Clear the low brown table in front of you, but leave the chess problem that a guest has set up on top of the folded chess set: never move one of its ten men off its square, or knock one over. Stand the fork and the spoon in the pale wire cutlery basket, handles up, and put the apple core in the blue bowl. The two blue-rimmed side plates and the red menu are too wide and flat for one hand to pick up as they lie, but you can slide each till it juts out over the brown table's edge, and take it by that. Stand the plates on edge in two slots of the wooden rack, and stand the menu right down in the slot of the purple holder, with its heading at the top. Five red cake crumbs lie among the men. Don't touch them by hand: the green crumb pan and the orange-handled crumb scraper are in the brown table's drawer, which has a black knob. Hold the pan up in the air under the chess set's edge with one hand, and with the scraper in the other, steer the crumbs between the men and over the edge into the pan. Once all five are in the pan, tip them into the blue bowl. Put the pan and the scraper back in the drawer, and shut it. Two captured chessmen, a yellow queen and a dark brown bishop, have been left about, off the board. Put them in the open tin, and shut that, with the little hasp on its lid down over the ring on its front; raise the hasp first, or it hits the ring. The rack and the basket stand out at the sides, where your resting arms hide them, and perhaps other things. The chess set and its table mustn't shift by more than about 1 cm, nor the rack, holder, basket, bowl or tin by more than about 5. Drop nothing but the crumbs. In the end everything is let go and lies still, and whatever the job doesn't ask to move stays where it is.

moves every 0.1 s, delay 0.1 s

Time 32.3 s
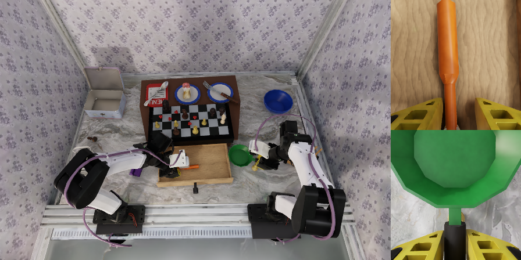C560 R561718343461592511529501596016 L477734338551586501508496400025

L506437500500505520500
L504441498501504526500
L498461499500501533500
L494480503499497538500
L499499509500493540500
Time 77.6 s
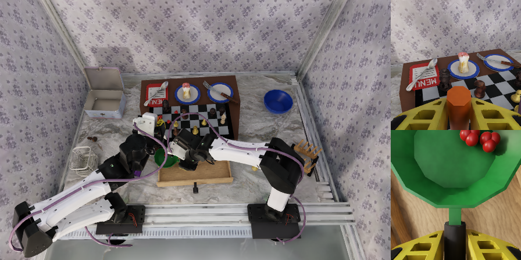C560 R484721343462592510528502596016 L465670361525517595597496475015

L493518488495498506490
L493519492495497506490
L493518496495497506490
L493517497495497506490
L494516498496498506490
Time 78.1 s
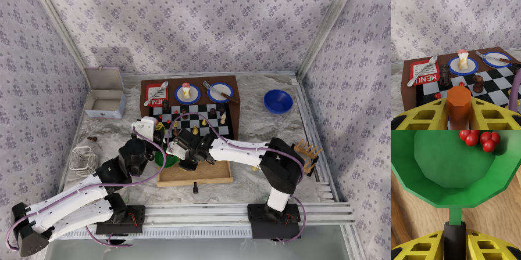C560 R484721343462592510528502596016 L464670358525517595597496476015

L494498499495498506490
L494479501495498506490
L498461509497501504490
L503450517499504502490
L509462530499509503490
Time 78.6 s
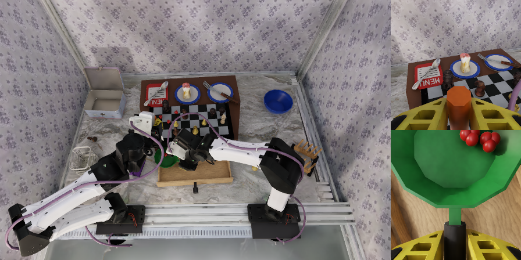C560 R484721343462592510528502596016 L463661359523518596597496477015

L519476538498515506490
L527487544497519506490
L533486544499523504490
L538485544501525502490
L539479543504526499490
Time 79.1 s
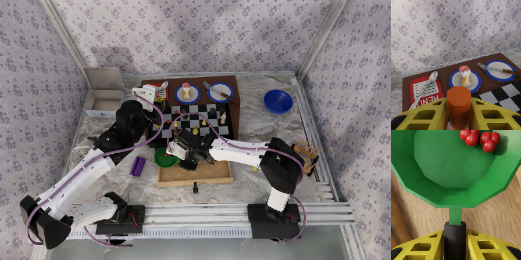C560 R484721343462592510528502596016 L466657377531526592595500468015

L538478541506524498490
L535481539506521498490
L529483531506516498490
L523484526507512498490
L517485521507508498490
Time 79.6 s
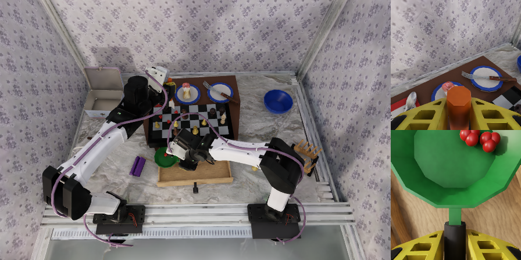C560 R484721343462592510528502596016 L476657394549527583586498450015

L513487520507506498490
L510495516506504498490
L507503512506503499490
L505510508506503499490
L504521506504503500490
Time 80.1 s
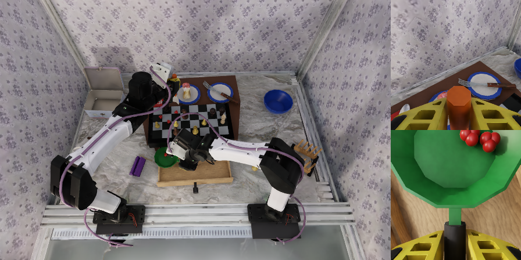C560 R484721343462592510528502596016 L479658399552523582584498446015

L503529505502503500490
L503529505502502500490
L503526505503502500490
L503523505503502500490
L503520505503502500490
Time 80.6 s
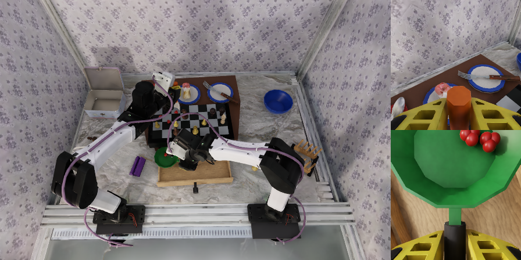C560 R484721343462592510528502596016 L479669399553524582584499446015

L503518505503502500490
L503512504503502500490
L503507504502502500490
L502503504
L502503504
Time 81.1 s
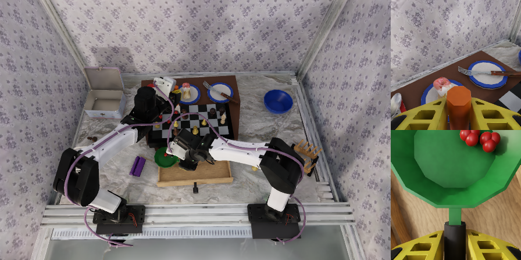C560 R484721343462592510528502596016 L480674399553523582584499446015

L502504503
L502504503
L502505503
L501503502
hold
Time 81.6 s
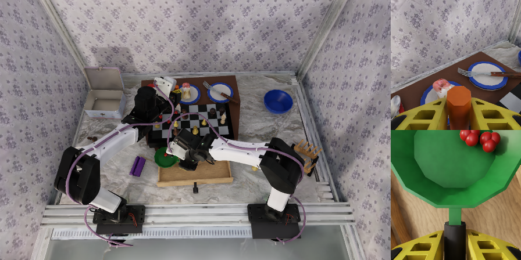C560 R484721343462592510528502596016 L480674400554522581583499445015

hold
hold
hold
hold
L497492496504500497490
L494484492509500495490
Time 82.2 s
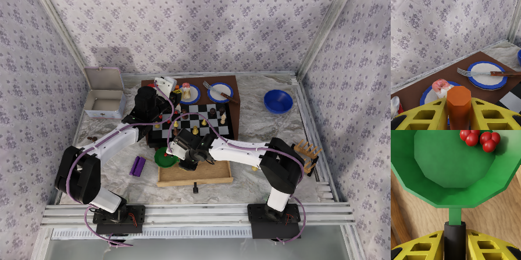C560 R484721343462592510528502596016 L480675400555522581583500444015

L491479488511499493490
L490471484513499491490
L488469481512497492490
L487469479511495492490
L484472479509492493490
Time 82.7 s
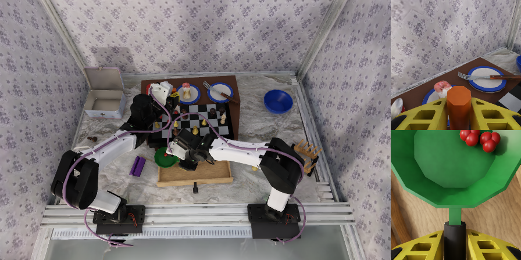C560 R484721343462592510528502596016 L478674396555512583583501444015

L481475480507489494490
L480482481505484495490
L480486480503480495490
L481492480500475496490
L479495482498472497490
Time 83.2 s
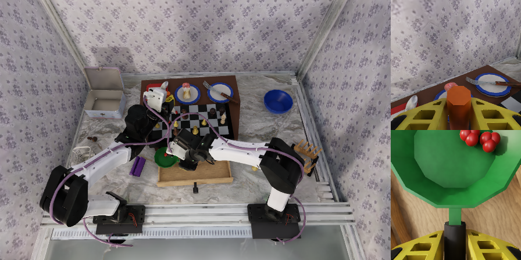C560 R484721343462592510528502596016 L473669388545504589589502455015

L481501490495476498490
L482510497492481500490
L483516504489486502490
L487516506489490502490
L493513508489494502490
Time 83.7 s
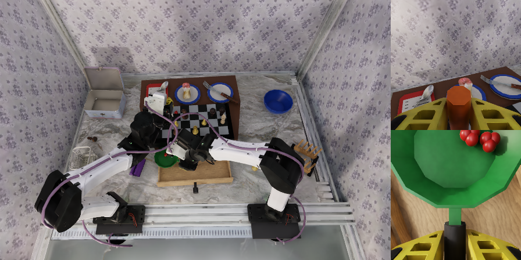C560 R484721343462592510528502596016 L470670385527507596596501473016

L497510509489496501490
L498508510490496501490
L498508510490497501490
L498505506492497501490
L498502503494498500490
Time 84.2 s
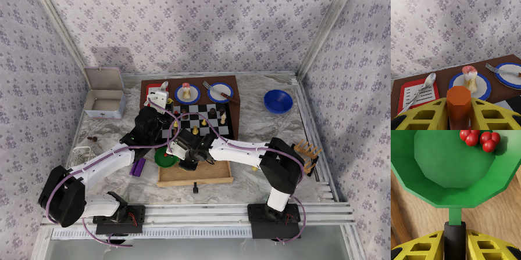C560 R484721343462592510528502596016 L470675388523518596597501476016

L499498500496498499490
L499497500497498499490
L499497500497498499490
L499497500497498499490
L499497500
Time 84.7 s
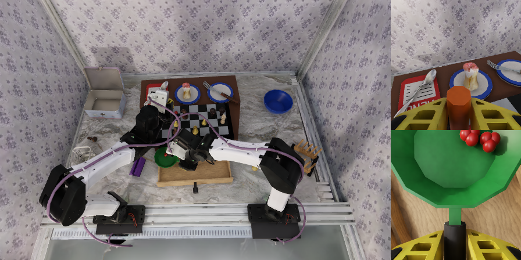C560 R484721343462592510528502596016 L470675388523520595597501477016

hold
hold
hold
L499498500
L499497501
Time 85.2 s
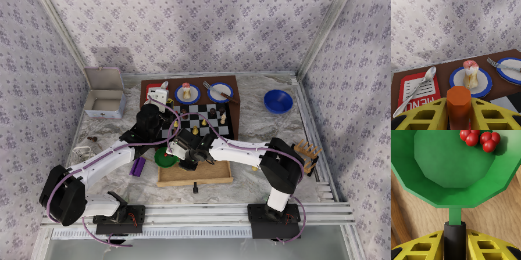C560 R484721343462592510528502596016 L470675388522523595597500477016

L499497501
L499497501
L500497500
L500498500
L500498496
L500498491
L498498487
L496499483
